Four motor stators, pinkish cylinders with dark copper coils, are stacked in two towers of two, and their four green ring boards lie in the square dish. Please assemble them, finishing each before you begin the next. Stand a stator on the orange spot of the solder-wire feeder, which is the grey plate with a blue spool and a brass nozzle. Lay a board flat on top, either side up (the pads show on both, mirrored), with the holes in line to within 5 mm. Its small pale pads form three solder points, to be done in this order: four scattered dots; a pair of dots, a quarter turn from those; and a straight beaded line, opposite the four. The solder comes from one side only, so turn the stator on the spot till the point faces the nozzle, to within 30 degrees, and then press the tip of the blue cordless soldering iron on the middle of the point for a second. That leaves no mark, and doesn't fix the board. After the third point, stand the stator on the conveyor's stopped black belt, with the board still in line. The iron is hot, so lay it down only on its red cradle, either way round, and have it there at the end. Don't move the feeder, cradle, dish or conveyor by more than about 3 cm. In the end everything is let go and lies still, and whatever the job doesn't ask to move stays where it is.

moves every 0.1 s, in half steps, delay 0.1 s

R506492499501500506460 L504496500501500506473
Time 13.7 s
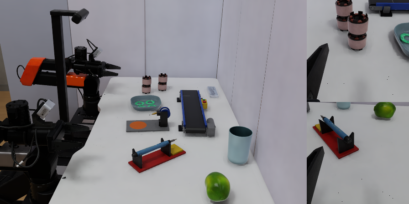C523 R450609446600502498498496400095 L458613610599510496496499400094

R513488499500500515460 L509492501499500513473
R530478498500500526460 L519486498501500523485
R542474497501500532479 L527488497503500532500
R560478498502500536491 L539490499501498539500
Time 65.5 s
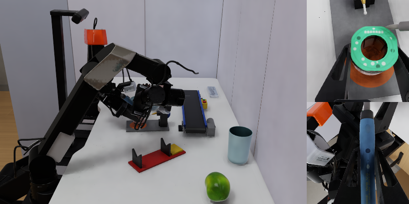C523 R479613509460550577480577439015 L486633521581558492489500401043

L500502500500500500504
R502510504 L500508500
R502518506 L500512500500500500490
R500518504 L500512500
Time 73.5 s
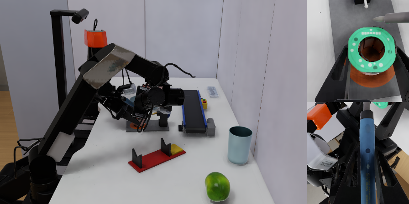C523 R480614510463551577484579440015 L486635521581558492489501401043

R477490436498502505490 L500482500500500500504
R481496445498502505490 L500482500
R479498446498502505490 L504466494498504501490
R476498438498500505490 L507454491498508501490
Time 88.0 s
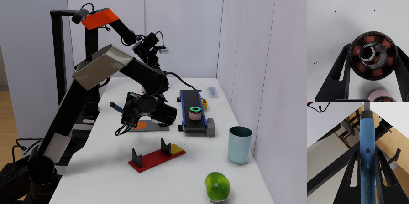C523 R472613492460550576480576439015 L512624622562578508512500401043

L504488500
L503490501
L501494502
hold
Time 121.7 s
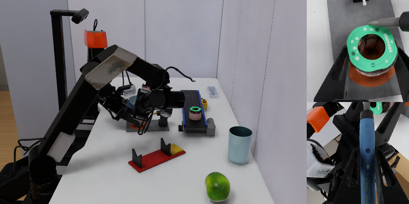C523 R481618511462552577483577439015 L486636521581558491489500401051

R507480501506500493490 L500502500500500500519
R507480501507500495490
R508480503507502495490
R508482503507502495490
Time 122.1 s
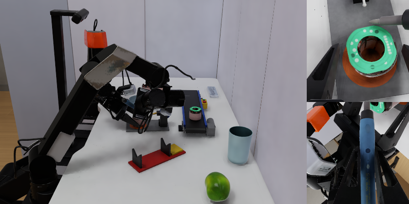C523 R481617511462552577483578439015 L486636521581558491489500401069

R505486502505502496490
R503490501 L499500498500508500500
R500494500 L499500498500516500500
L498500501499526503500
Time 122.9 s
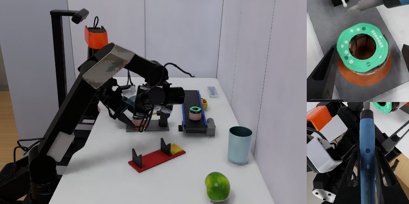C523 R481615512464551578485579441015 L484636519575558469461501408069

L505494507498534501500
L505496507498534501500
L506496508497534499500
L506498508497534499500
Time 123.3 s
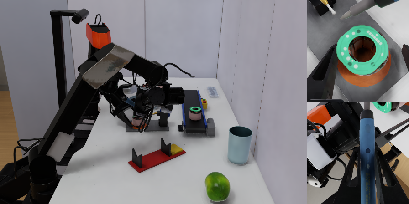C523 R481615512464551578485579441015 L484636518564558450438500422069

L506498508500532500500
L506498508500532500500
L505496507498534501500
L508498508500534500500
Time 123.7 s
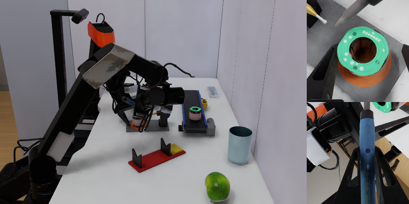C523 R481615512464551578485579441015 L483636518546558433417500444069

L508498508500532500500
L508500508500532500500
L507500506500534500500
L509500505500534500500
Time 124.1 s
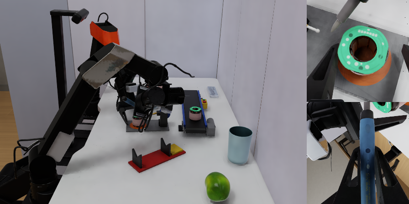C523 R481615512464551578485579441015 L482636519529558424407500464069

L509500505500534500500
L509502505501524502500
L509504505501516502500
L505504502501508502488
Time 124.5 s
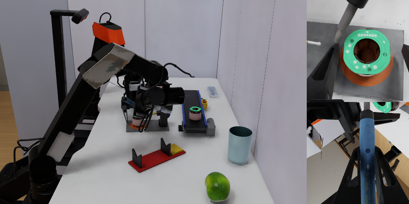C523 R481615512464551578485579441015 L482635519512557419401501485069

L505504502501502502488
L503502501501500502493
hold
hold
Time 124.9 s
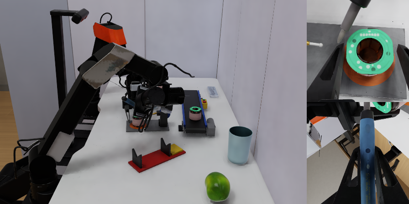C523 R481615512464551578485579441015 L483635519510558419401500488058

hold
L501502502500500500477
L501502502500500500477
L500502500500500500487
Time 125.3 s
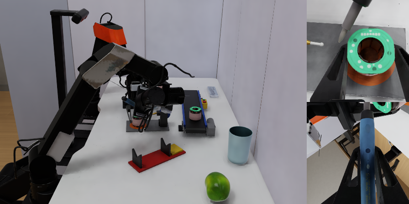C523 R481615512464551578485579441015 L483635519511558419401500487043

L498502501500502500493
L498502501500502500493
L500502500500500500493
R491492484 L500498500
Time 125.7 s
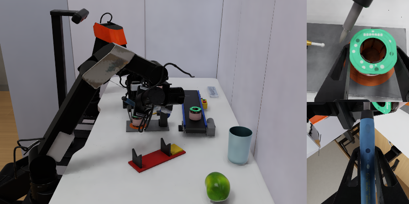C523 R481615512464551578485579441015 L483635519510557419401501488043

R481486471499500498490 L500492500
R471486453 L500488500
R463490444 L498484501
R475496463 L500478500
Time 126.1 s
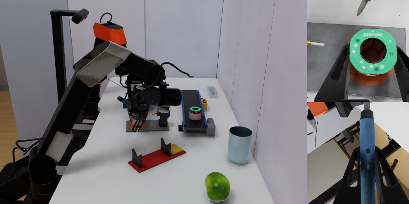C523 R476613504465551578486580441015 L483635519509559419401499488043

R489500485 L501472497
L503470497497492497490
L505470496496486495490
L502476495496476495490
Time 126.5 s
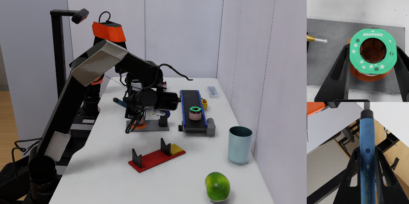C523 R475613502465551578484579441015 L484633520513560421402499482043

L500482496497468497490
L495482493496466495490
L495484493496466495490
L494482492494466496490
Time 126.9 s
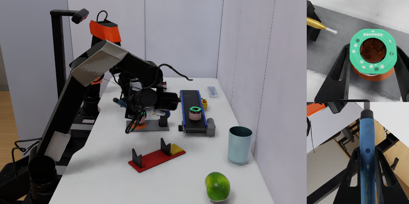C523 R475613502465551578484579441015 L485633521531561427408500460043

L494484492494466496490
L494484492496468495490
L494484492497468497490
L494486492497466497490
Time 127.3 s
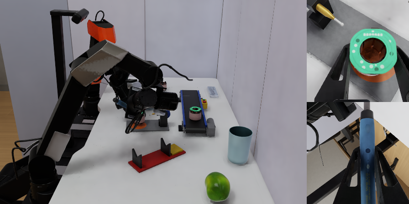C523 R475613502465551578485579441015 L485633521550560438422501438043

L495486489497466497490
L495488487497466497490
L495490489497466497490
L495490489497466499490
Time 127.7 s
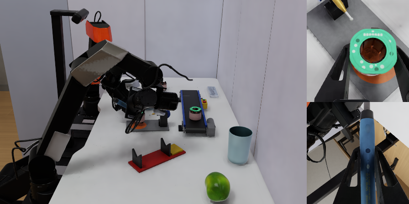C523 R475613502465551578485579441015 L486632522567559456444501417043

L496492491497466499490
L498490490497466497490
L496494491497466499490
L496494491499466498490
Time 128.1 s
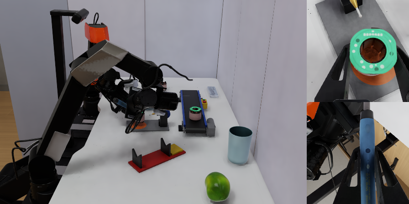C523 R475613502465552578485579441015 L486632522576559472465501406043

L498494490499466498490
L498498490499472498490
L498500490501480497490
L499508492501490497490
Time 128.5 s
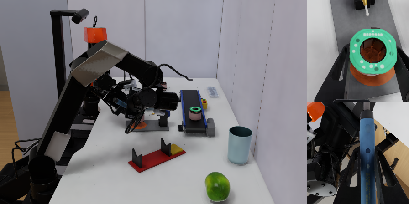C523 R475613502465552578485579441015 L486632522580559490487501401043

L499514492
R507506512498498505490 L498510496
R511510521496498510490 L499504498
R515512524496500510490 L499500498
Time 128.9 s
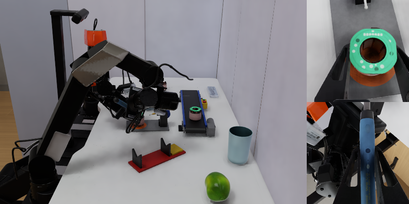C523 R476613503463551577484579440015 L486635522580559493489502401043

R512508519497500508490 L501498497
R508502514 L501496497
R507502512 L501496497
R507504512 L499498498
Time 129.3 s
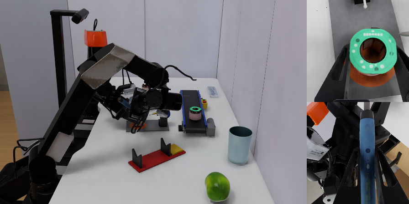C523 R477615507460551576480576438015 L486635521580559492489502401043

R507506512 L499500498
R508506514 L499500498
R505504511 L501500497
R503500507
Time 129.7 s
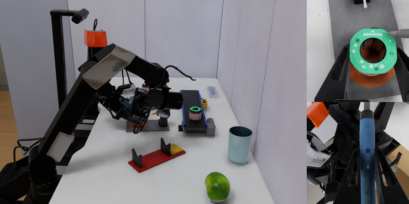C523 R478617509460551576480576438015 L486635521581558492489501401043

hold
hold
hold
R504500505
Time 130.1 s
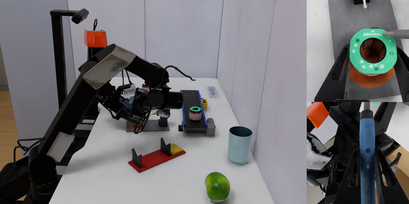C523 R478617509460552576480576438015 L486635521581558492490501401043

R507504510
R504502509
R502504506
R503506501
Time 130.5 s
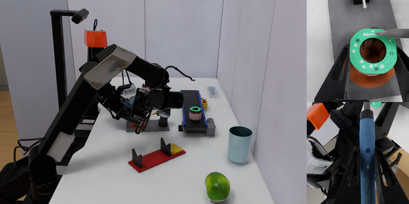C523 R479618510460551576480576438015 L486635521581558492490500401043

R500508500
R500508500
R499506498
hold
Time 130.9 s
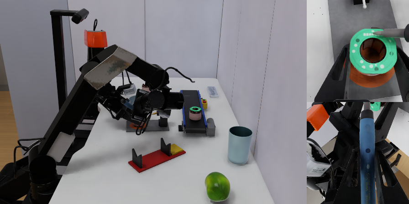C523 R479618510461552576481576438015 L486635521581558492490500401043

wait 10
R503496503
R508492503503500497490
R510490504504500494490
R512486503503500492490
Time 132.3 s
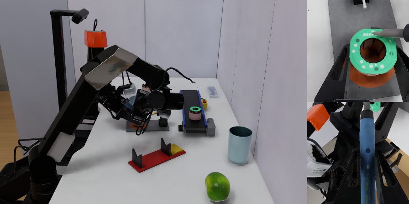C523 R479618511461551576480577439015 L486635521581558492490500401043

R508478503504500490490
R504474500504500490490
R497472488503500492490 L500496500
R493472479502500495490 L500492500
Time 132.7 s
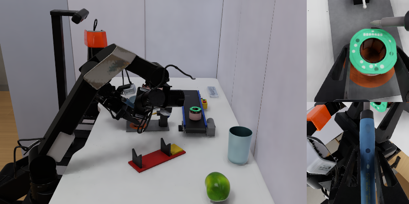C523 R480615510462551577484578440015 L486635521581558492490500401043

R484480457500502500490 L498486501
R476488438499502503490 L498482501
R479492446498502505490 L500482500
R479496446497502508490 L502466504496504500490
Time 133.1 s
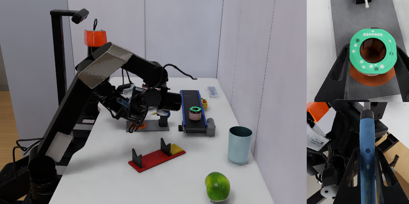C523 R476613501462551577482578440015 L486634522581559493490502401043

R474500439498500505490 L505450511497508499490
R479500446497502508490 L505448513497506499490
R491496473 L515442524495506498490
R498496494 L524438540497510499490
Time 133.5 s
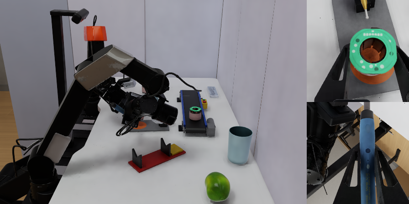C523 R473614492460551576479576439015 L486628523580559488484502401043

L523448534495506498490
L540456533492506497490
L555466533495510498490
L560470540497506499490
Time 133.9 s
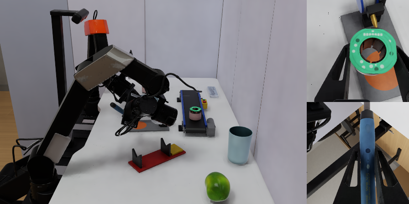C523 R473614492460551576479576438015 L492622528578559480474501403043

L568476536497506497490
L573482530495510498490
L579488534497508497490
L556490528
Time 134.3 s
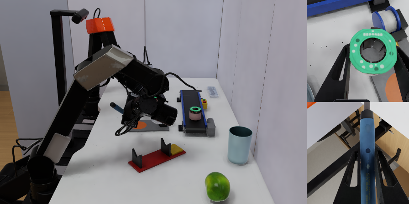C523 R473614492460551576479576438015 L502620533576559474467501406043

L555492522497504499490
L564496518500512500490
L584494523499510498490
L561496522
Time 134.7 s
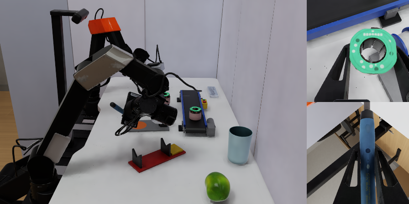C523 R473614492460551576479576438015 L515619536573559467459500409043

L560502514499502498490
L568504506499510498490
L581506507499512498490
L559506512
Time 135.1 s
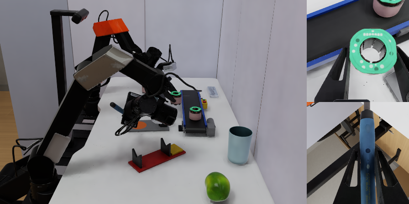C523 R473614492460551576479576439015 L524619537572559463454500411043

L553514506500504500490
L551516498500508500490
L552514495500508500490
L538512503
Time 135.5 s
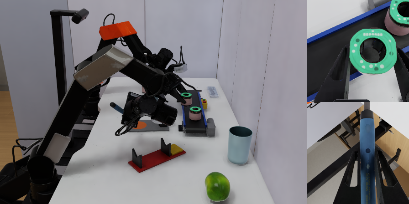C523 R473614492460551576479576439015 L534621537570558459449500414043

L526516500500504500490
L519518498
L520518500
L515512500501502497490
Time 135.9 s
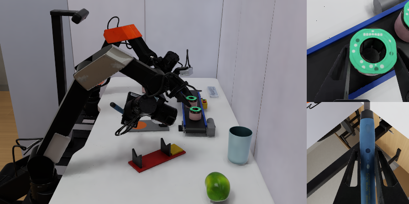C523 R473614492460551576479576439015 L538625537568559457448499415043

L511508500
L506506499
L504508500
L502506499
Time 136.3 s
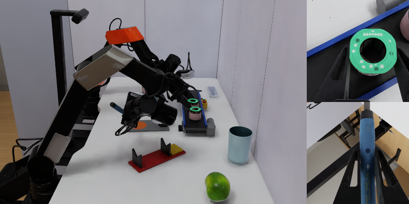C523 R473614492460551576479576439015 L540628537569559457447500415043

L502506499
L503510501
L501508502
hold
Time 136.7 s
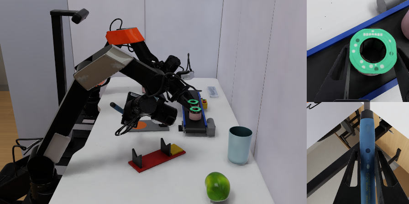C523 R473614492460551576479576439015 L540629537569558457447500415043

hold
hold
L503500501500502500521
L502500499500502500521
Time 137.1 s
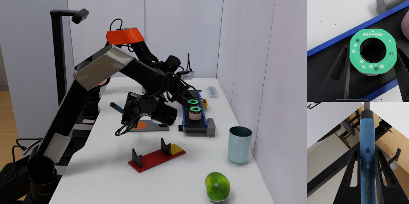C523 R473614492460551576479576439015 L540629537569558457447500415046

L501502502500500500515
hold
hold
hold
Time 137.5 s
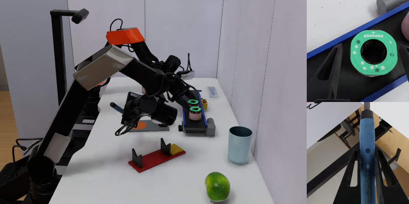C523 R473614492460551576479576439015 L540628537569557456446500416063

hold
L492494506
L485486511
L472472516
L466456521499498498500
L456452534500492500500
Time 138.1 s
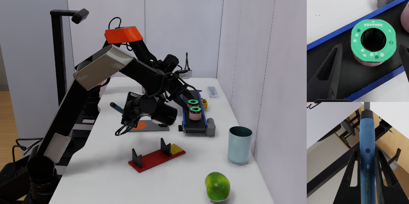C523 R473614492460551576479576439015 L536627540568559457447500415063

L452452545501488502500
L463460535498492501500
L465470541498490501500
L463482557501486502500
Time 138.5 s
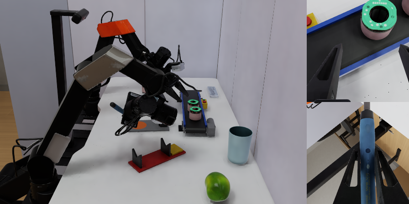C523 R473614492460551576479576439015 L529621547570560462452500412063

L461490562502486504500
L463488566502484504500
L462488568502484504500
L458488570502484504500
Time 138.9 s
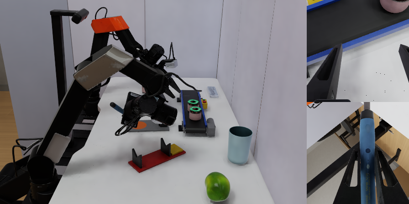C523 R473614492460551576479576439015 L523622557570564469459500409063

L473486549498488501500
L473488549498488501500
L466496558499486503500
L458500570502482506500
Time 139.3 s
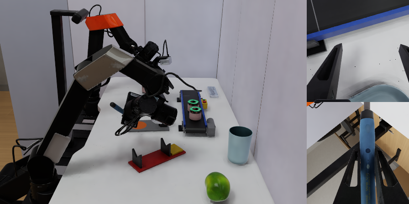C523 R473614492460551576479576439015 L517622568571566475467500406063

L473494549501488502500
L475492548500488500500
L466500558499486503500
L460502569500484504500
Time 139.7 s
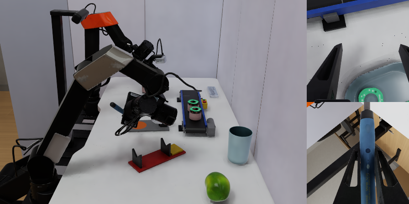C523 R473614492460551576479576439015 L511623578570569482475501403063

L473498549499488503500
L472496547498488501500
L467502555499486503500
L459506567500484504500
